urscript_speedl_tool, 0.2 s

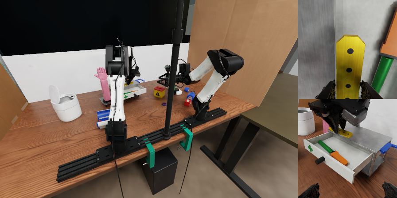R 74 319 805, -96 14 24, 23 -9 97, 61. L -160 355 833, -12 96 25, 55 27 -79, 22. Camera 528, 0 51 86, 100 0 0

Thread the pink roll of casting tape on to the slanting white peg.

speedl(in_tool([0.008, -0.001, 0.006, -0.02, 0.02, -0.04]), a=5) # right
rq_move(91) # right
speedl(in_tool([-0.002, 0.028, 0.114, 0.01, -0.01, 0.00]), a=5) # left
rq_move(214) # left
